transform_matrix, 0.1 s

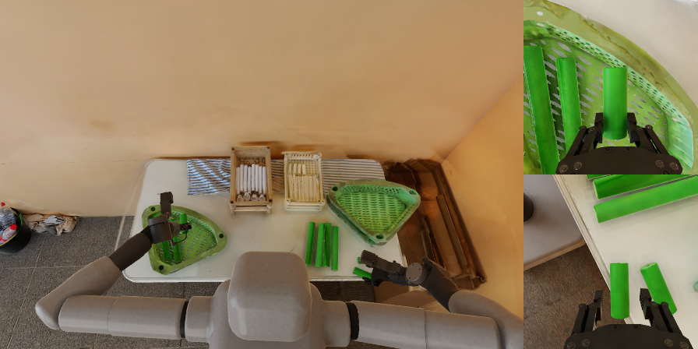R 206 -386 67, 27 33 -90, 91 -39 13, 44. L 366 326 76, 37 -5 -93, 23 -96 15, 28. Camera -87 22 1259, 52 0 -86, 1 -100 1
right matrix: 0.307 0.913 0.270 0.206 0.859 -0.388 0.334 -0.386 0.410 0.130 -0.903 0.067; gripper: 0.044
left matrix: 0.899 0.231 0.372 0.366 0.269 -0.962 -0.054 0.326 0.345 0.149 -0.927 0.076; gripper: 0.028

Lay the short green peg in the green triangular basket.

right matrix: 0.306 0.911 0.278 0.204 0.861 -0.389 0.328 -0.391 0.407 0.139 -0.903 0.066
left matrix: 0.899 0.233 0.370 0.366 0.268 -0.962 -0.044 0.330 0.346 0.139 -0.928 0.075; gripper: 0.005
